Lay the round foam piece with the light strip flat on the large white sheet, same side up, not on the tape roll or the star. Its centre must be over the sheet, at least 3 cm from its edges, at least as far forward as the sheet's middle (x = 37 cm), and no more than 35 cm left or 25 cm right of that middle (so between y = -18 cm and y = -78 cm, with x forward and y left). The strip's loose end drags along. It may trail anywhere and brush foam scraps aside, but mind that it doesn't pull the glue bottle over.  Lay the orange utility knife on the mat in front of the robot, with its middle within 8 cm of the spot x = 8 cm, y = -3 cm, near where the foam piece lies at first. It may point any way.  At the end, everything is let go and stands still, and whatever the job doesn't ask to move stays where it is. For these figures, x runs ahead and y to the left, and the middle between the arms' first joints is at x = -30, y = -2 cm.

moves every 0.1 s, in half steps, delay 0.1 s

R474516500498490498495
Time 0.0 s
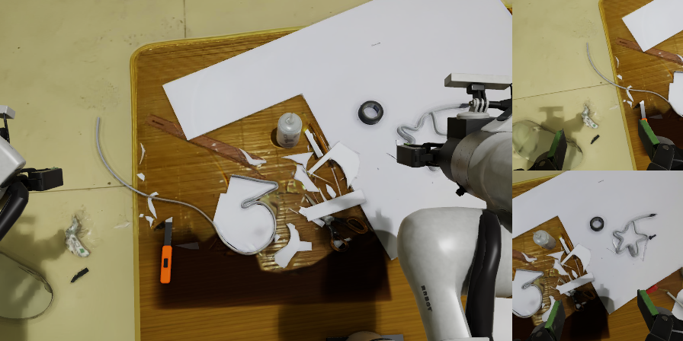C570 R574677324499587548600499504087e564635174 L406683314497590544600501504088e428635167

R448532503496480496495
R432542504496476494500
R458526505498484496500
R462526504498486496495
R452532503498480496495
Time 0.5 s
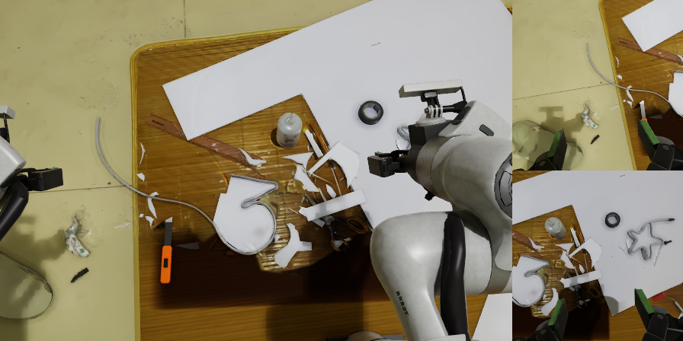C570 R563684324496589546598495519082e569634175 L406683314497590544600501504088e428635167

R434544504496476496500
R458528503498486498500
R462526504498486496495
R454534503498480494495
R436548504496476496500
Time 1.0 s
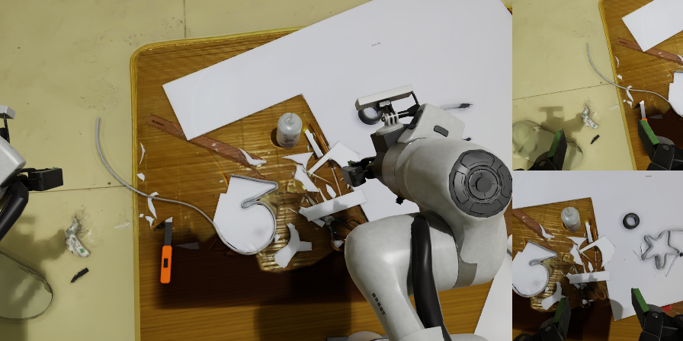C570 R550693325492590542592491537074e573631179 L406683314497590544600501504088e428635167

R458530505498484498500
R464528504496486496495
R456536503496480494495
R440550504496476494500
R458534505498484498500
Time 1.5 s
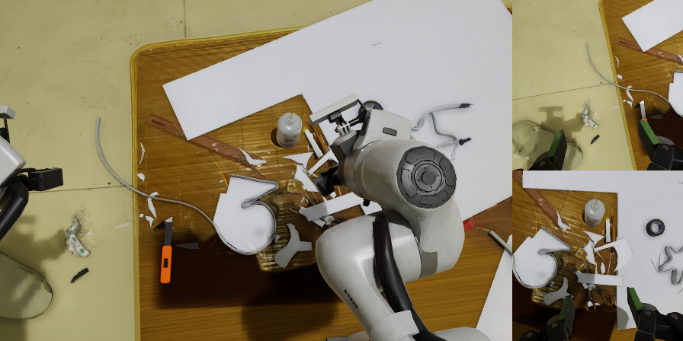C570 R537703325489592537583488554067e577624188 L406683314497590544600501504088e428635167

R466532502498486498495
R458538501498480496495
R442554504496476496500
R460538506496486496500
R466532506496486496495
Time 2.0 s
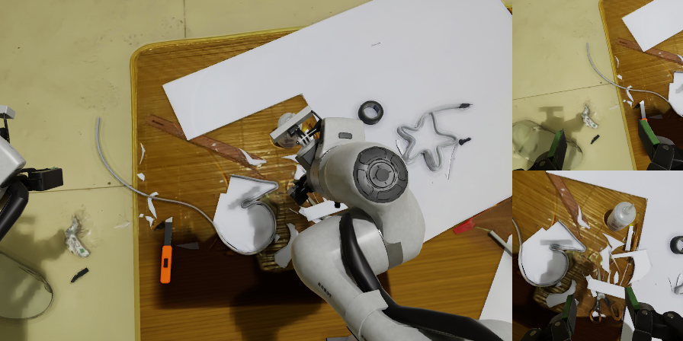C570 R527713325487593533573486567062e577617199 L406683314497590544600501504088e428635167

R460538502498480496495
R448556503496476496500
R466540506498484498500
R470536506498484496495
R464542502496478494495
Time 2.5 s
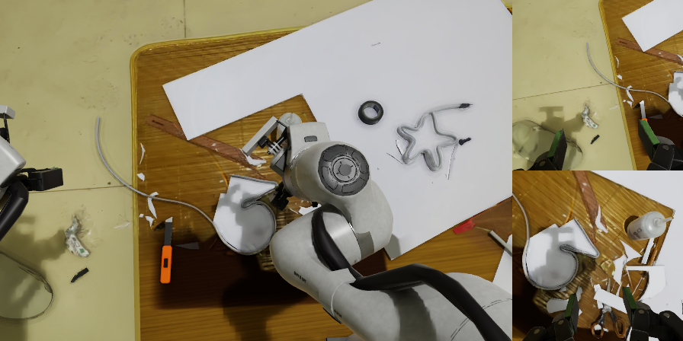C570 R516725326486595528559485579057e572611216 L406683314497590544600501504088e428635167

R454560501494476494500
R457558509496474494500
R462556506496472494500
R466548502496476496500
R468550504494474496494
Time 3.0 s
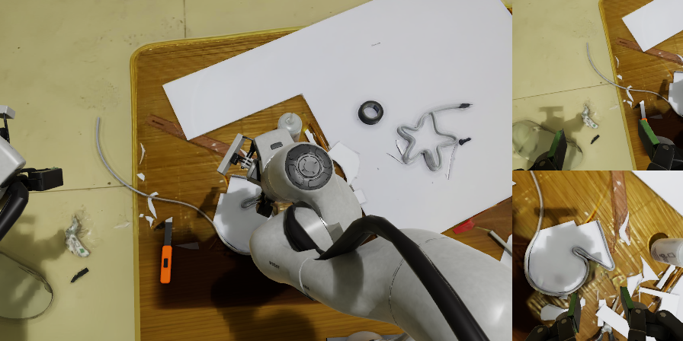C570 R506739326486597521537485592052e564608233 L406683314497590544600501504088e428635167

R470554506494470494494
R476542504496480494495
R478542507496476494500
R480546501495466492500
R484536503494480496500
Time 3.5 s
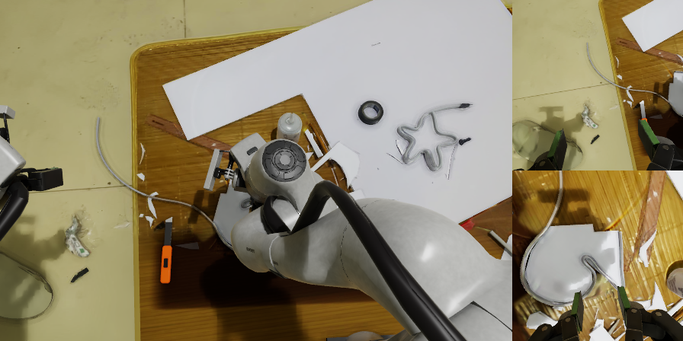C570 R500751326488598514512487598046e554610247 L406683314497590544600501504088e428635167

R484536507496480496500
R488530501496472494500
R488530499496480494500
R488526503496480494500
R492520501496476494500
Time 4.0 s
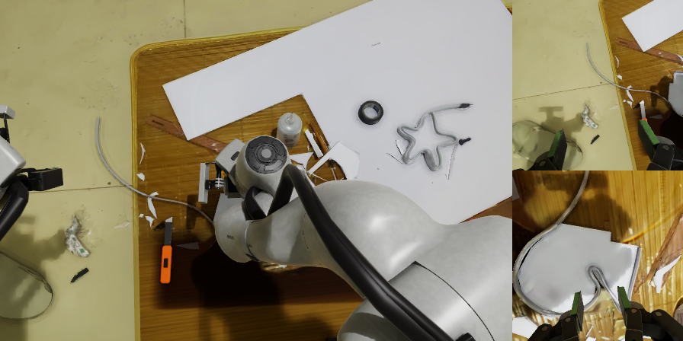C570 R496760326491599508490491599046e545613256 L406683314497590544600501504088e428635167

R494522502496478494500
R496514504498488498500
R498510502498488498500
R496510500496480496500
R494516500496478494500
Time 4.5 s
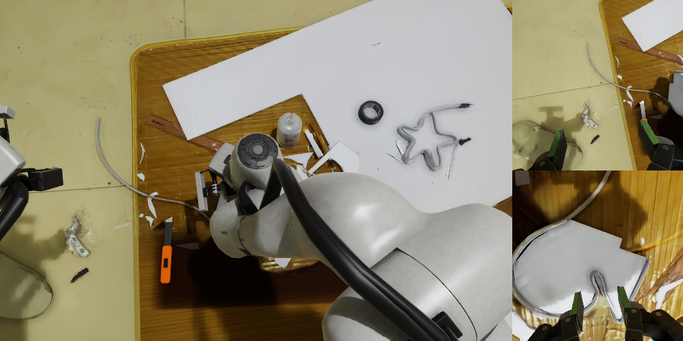C570 R495764326494600505473494596046e542615259 L406683314497590544600501504088e428635167

R496514504496484496500
R498512502496478494500
R498510502495466492500
R496508502496478494500
R500504504
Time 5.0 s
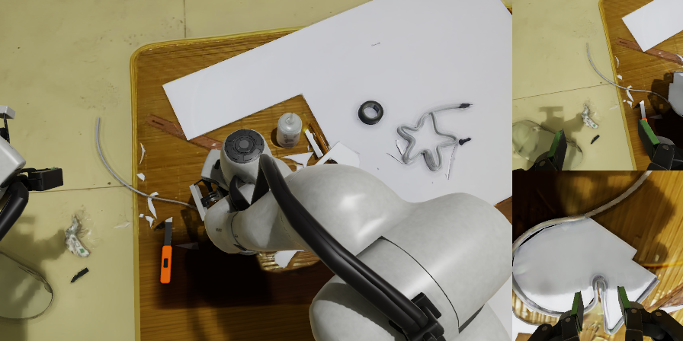C570 R494767326500600500452500588046e539617262 L406683314497590544600501504088e428635167

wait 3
R500506498
R500512498
R500512498
R500512500
R500512500
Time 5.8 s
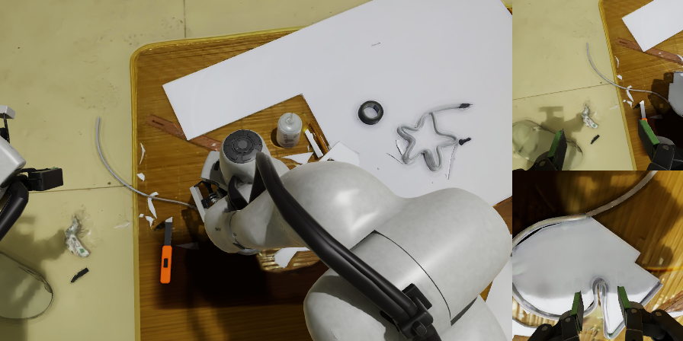C570 R495770326500600500451500587046e538618264 L406683314497590544600501504088e428635167

R500512500
R498514500
R498512502
R498510502
R498510502
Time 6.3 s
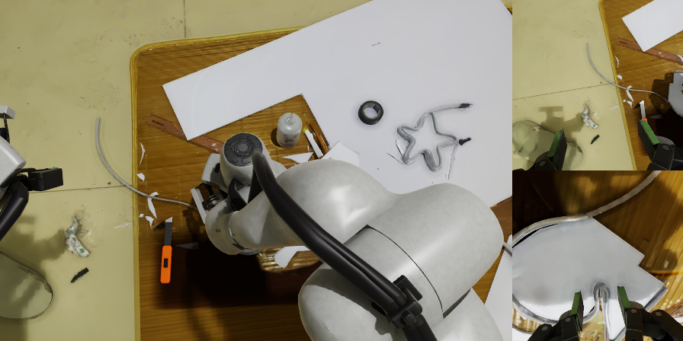C570 R495772326500600500451500587046e537619265 L406683314497590544600501504088e428635167

R498508502
R498510502
R498510502
R498510500
R498510500
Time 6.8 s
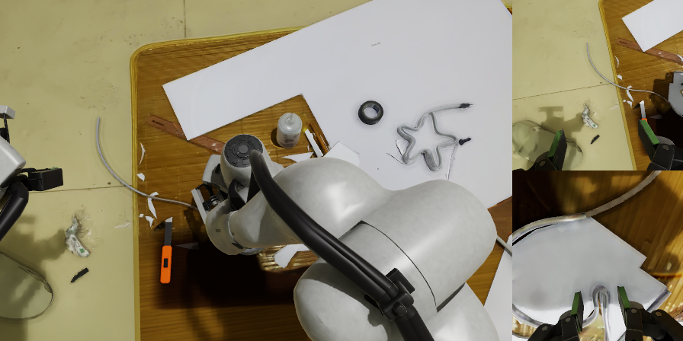C570 R495774326500600500451500587046e536620267 L406683314497590544600501504088e428635167

R498514500
R500500500
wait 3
R500500500500500500460
R500498500500500500460
R500498498500500500460
R502500498500500500467
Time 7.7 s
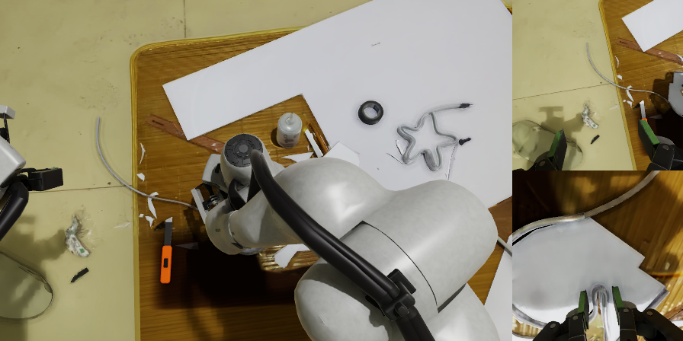C570 R495774326500600500451500587033e536619267 L406683314497590544600501504088e428635167

R502494498500500500476
R500496500500500500480
R500484500500500500480
R500474500500500500480
R500448498
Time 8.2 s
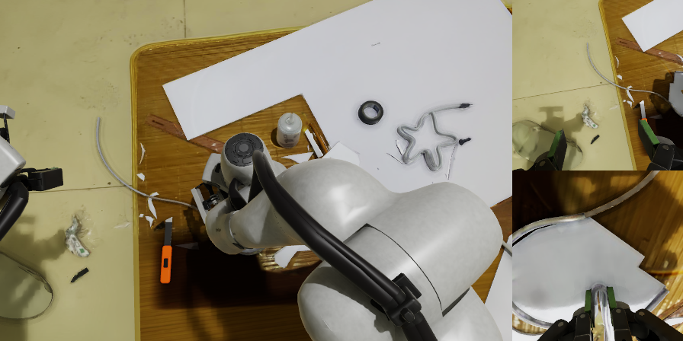C570 R495772326500600500451500587020e538618265 L406683314497590544600501504088e428635167

R502428498
R502424498
R504434498
R502458500
R502472500
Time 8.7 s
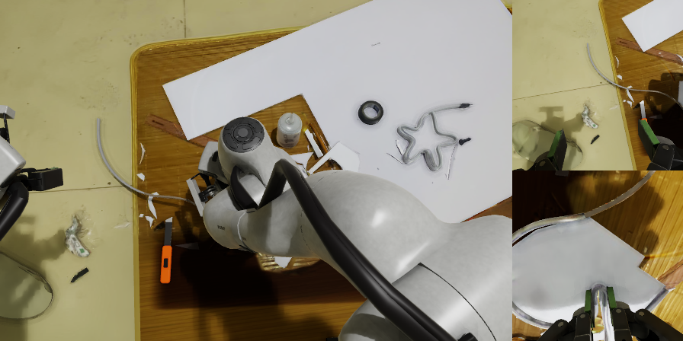C570 R495755326500600500451500587020e546612255 L406683314497590544600501504088e428635167

R502488502
R500496502
hold
hold
R505472510
R509444519
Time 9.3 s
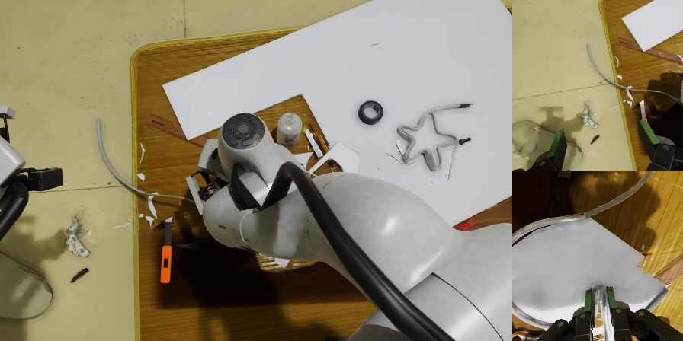C570 R495752326500600500451500587020e548611253 L406683314497590544600501504088e428635167

R513434521
R518446527
R522458539
R525452550500498498490
R516464531
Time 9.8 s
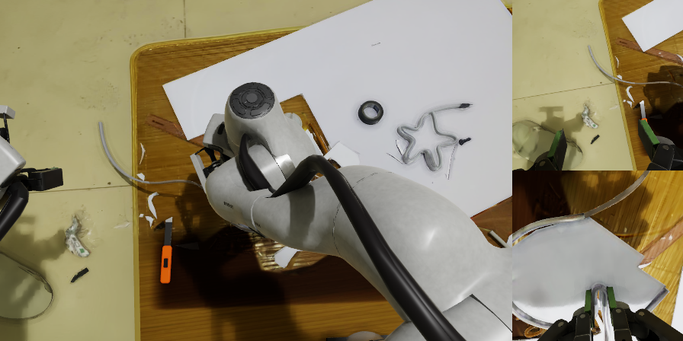C570 R499738334500600501451499587020e553610249 L406683314497590544600501504088e428635167

R518472531
R525474544500498500490
R532462560498496500490
R520474539
R516482539
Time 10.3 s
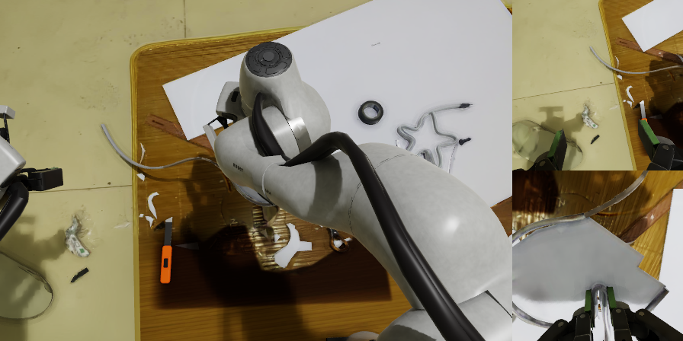C570 R506730346501600500449500586020e554610250 L406683314497590544600501504088e428635167

R523482550500498502490
R534474564
R519482541
R516488539500496500490
R523488550
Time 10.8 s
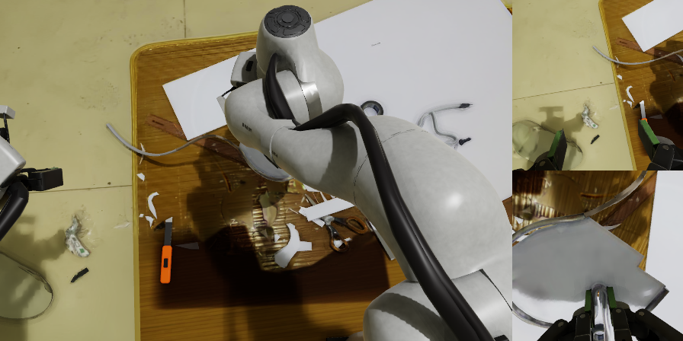C570 R511725357500600500448500585020e553612255 L406683314497590544600501504088e428635167

R536484566
R521488545
R515492541498496500490 L519522491494500500493
R523494550 L535544484486500499493
R536494568 L547558481484500499495
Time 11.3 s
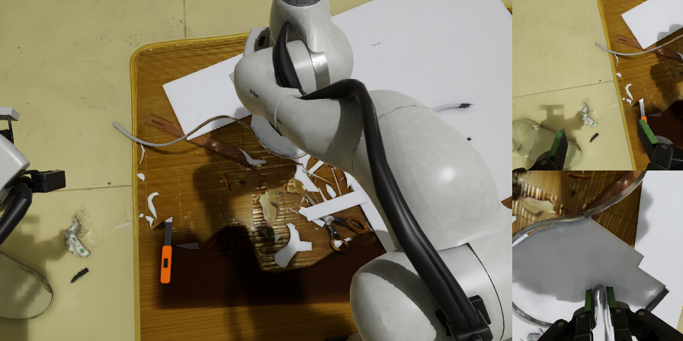C570 R518722370500600500446500584020e551614262 L408686313497591541600501504083e428635167

R523496548 L531536490490500499500
R515498541500496500490 L529536488490500499493
R523500550 L533544486486502499493
R536506568 L543558483482502499495
R523506548 L531538492490500499500
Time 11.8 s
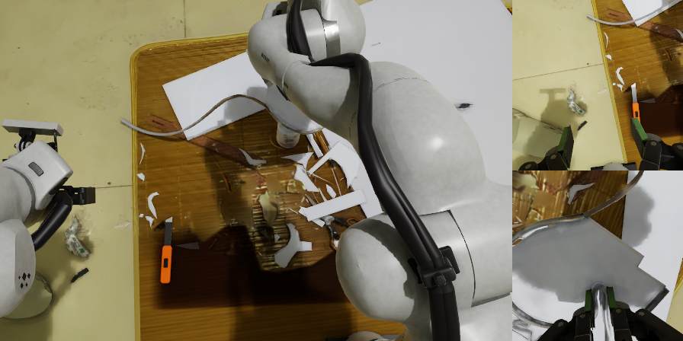C570 R526722384501600500445500583020e549619272 L417698308498596529600501503073e427633169

R515506543500498502490 L527536490490500499493
R521508547500496500490 L531546486486500499493
R534518564 L541562483482500499495
R521516547 L530540494490500499500
R513516541500498502490 L525538492492500500493
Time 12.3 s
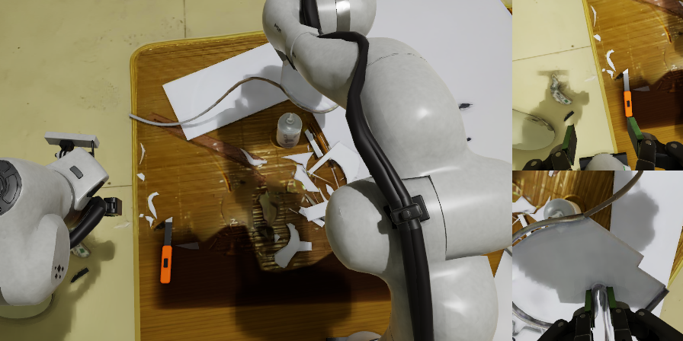C570 R534726398501600500444501583020e548626283 L425710305498598517600501502066e425628174

R519520543500496502490 L527548486488500499493
R532534558 L539564484482500499495
R519526543 L528542496490500499500
R510526537500498500490 L522540495490500499493
R512532537500496500490 L525548488488500499493
